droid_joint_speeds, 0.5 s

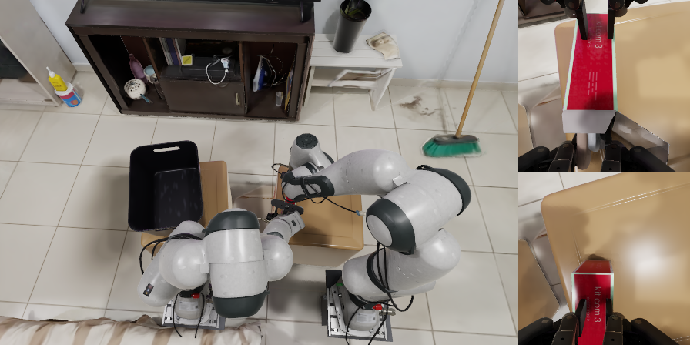R joints 6 1 26 -148 -2 149 49, 376 -68 113, 1 -1 -100, -28 -96 0, 26. L joints -115 26 35 -162 -45 205 -24, 269 -34 59, 56 -16 -81, -28 -96 0, 27. Camera -180 48 1269, 47 3 -88, 6 -100 0

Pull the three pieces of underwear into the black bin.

[0.00, 0.00, 0.00, 0.00, 0.00, 0.00, 0.00, 0.70, -0.01, 0.00, 0.01, 0.00, 0.01, -0.01, 0.00, 1.00]
